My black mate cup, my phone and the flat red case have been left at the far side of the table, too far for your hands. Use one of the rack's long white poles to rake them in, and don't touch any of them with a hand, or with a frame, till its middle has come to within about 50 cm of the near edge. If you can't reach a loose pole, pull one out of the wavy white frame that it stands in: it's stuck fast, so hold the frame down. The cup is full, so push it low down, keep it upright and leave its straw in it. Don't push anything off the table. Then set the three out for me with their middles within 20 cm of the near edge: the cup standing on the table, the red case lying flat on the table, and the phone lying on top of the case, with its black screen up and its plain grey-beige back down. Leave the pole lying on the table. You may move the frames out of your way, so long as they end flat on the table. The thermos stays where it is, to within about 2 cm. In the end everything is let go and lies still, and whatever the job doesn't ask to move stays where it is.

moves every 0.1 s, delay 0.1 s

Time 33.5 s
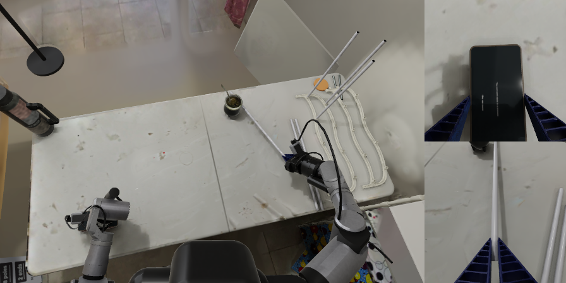C569 R596781346462574556583500556011e605688256 L387796271450586494486499599080e416730211

L500502499500500499514
L499501499500500500511
hold
hold
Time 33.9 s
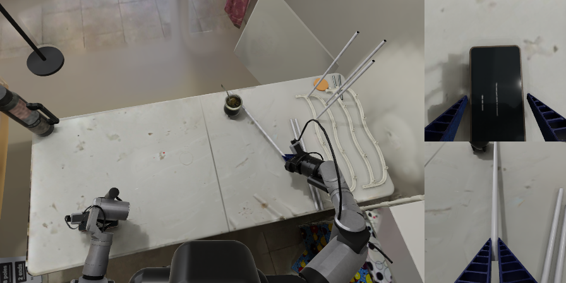C569 R596781346462574556583500556011e605688256 L387796271451587494486499599093e416730211

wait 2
L501496499
L502491500
L504483501500503501500
L505476503500505501500
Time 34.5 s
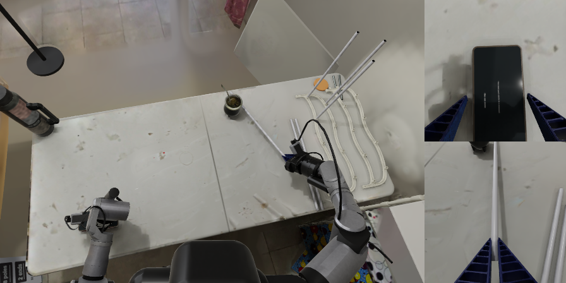C569 R596781346462574556583500556011e605688256 L388793270450587494487499599093e416730210

L508476504500509502500e501501496
L509476506500513503500e505502493
L512479504500514503500
L511480504501514503500e520507489
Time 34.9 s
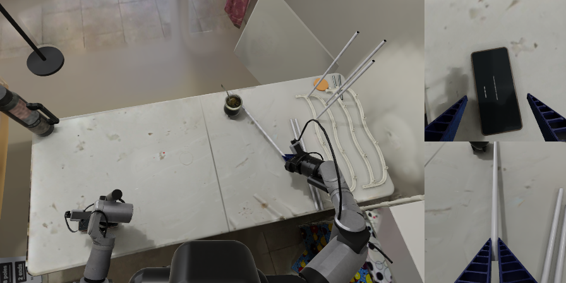C569 R596781346462574556583500556011e605688256 L391783272446584503505500600093e418731208

L508486502501510502500
L505490502501506501500
L502495502500503501500
hold
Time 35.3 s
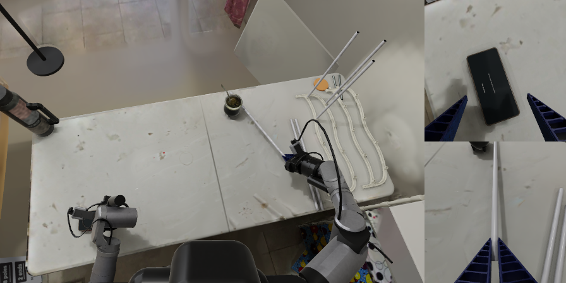C569 R596781346462574556583500556011e605688256 L394779273445583509516499599093e422733205

hold
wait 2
R499498501
R498495502
R497493502499499499490
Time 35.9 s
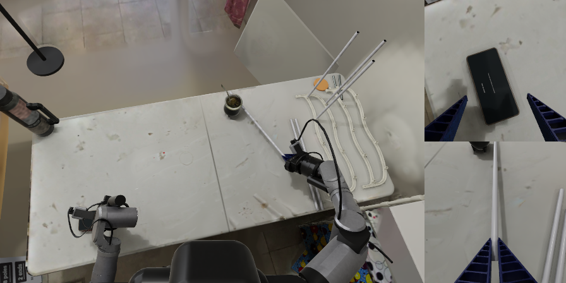C569 R595781346462574556583500556011e605688256 L394779273445583509516499599093e422733206

R496493502498498498490
R492494500499496498490
R490496497500494499490
R488499494500492500490
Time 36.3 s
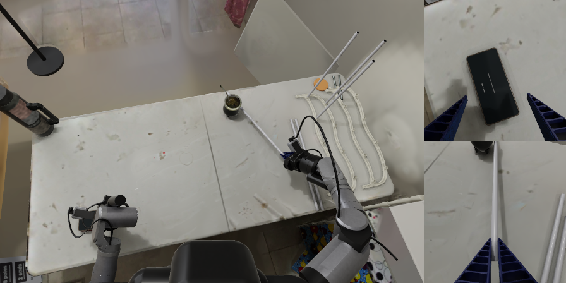C569 R593778347461575554581499559011e605685257 L394779273445583509516499599093e422733206

R487500493499492500490
R486500493499493500490
R486500493500492500490
R487500492500492500490
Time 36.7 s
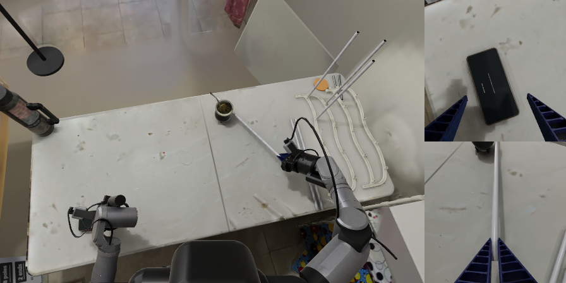C569 R588778344456575549574499568011e605685258 L394779273445583509516499599093e422733206

R488500493500493500490
R487500492500493501490
R488500492500493501490
R489501492500493500490
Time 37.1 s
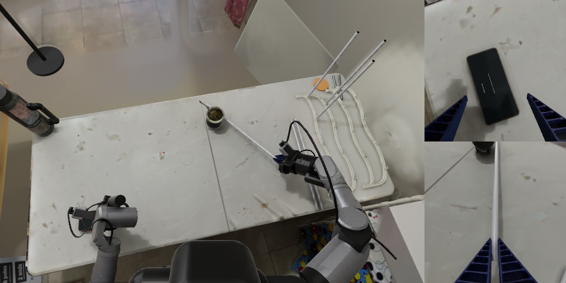C569 R582778341450575544565499576011e605685258 L394779273445583509516499599093e422733206

R488502492499493500490
R487501492499493500490
R488500493500493500490
R489500492500492500490
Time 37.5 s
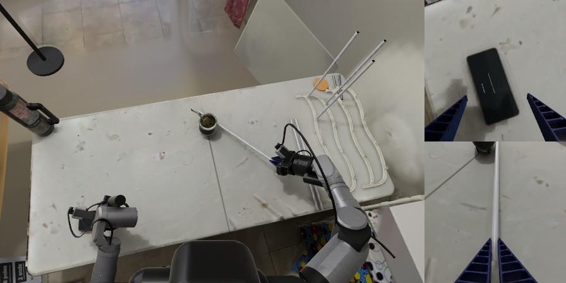C569 R578778339447575539558499581011e604685258 L394779273445583509516499599093e422733206

R489501492500492500490
R489500493500493500490
R490500493500493500490
R490499493500492500490
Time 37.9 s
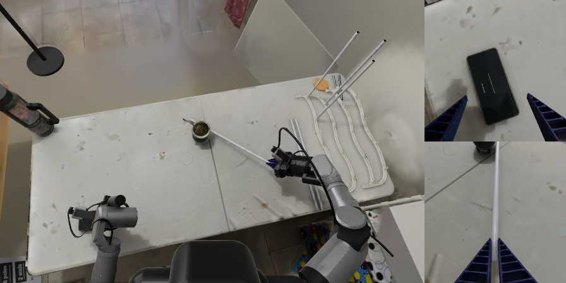C569 R574778336443575533549499587011e604685259 L394779273445583509516499599093e422733206

R490500492500492500490
R491500493500493500490
R491500492499493500490
R491500492500492500490
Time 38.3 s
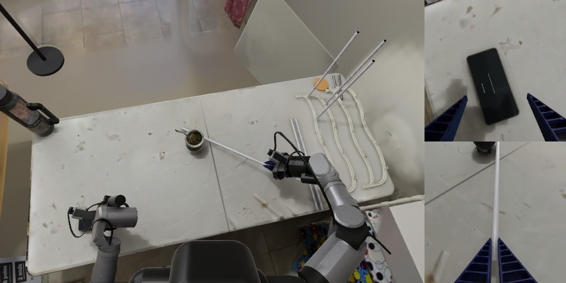C569 R570778332440575525538500592011e603686260 L394779273445583509516499599093e422733206

R492500492500492500490
R492500492500492500490
R492500493500492500490
R493501491500493500490
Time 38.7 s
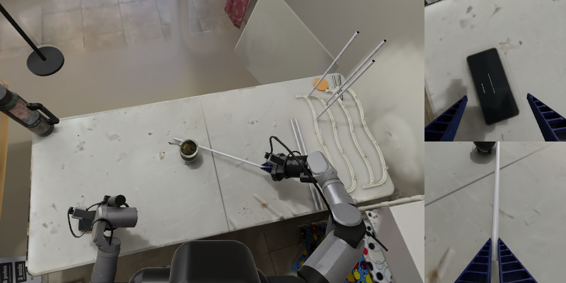C569 R566778329437575518527499596012e601686261 L394779273445583509516499599093e422733206

R493500491500493500490
R493500490499492500490
R492501490499492500490
R493501490500493500490
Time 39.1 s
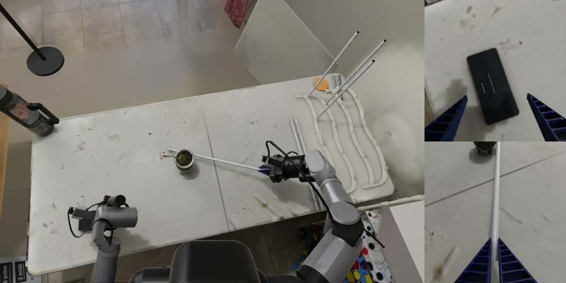C569 R563778325435575511517500599012e600687262 L394779273445583509516499599093e422733206

R493501490500493500490
R493500488500492500490
R493500488500492500490
R493500487499493500490
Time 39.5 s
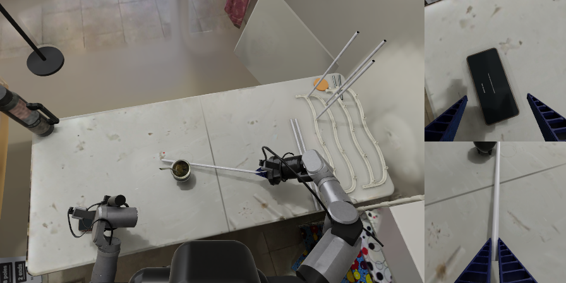C569 R561778322434575506508499600012e600687262 L394779273445583509516499599093e422733206

R493500487499493500490
R494500486500493500490
R494501486500493500490
R494501485500494500490
